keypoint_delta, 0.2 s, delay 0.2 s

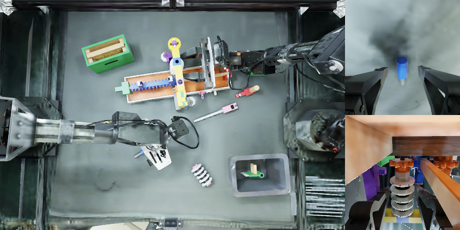R 10 625 190, -99 -2 -11, 11 0 -99, 40. L -87 696 -63, -17 96 -22, 50 -10 -86, 46. Camera 717, 0 100 7, 100 0 0

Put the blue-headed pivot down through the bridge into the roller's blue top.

R501501499504502460496502540 L499508499502499496497500503
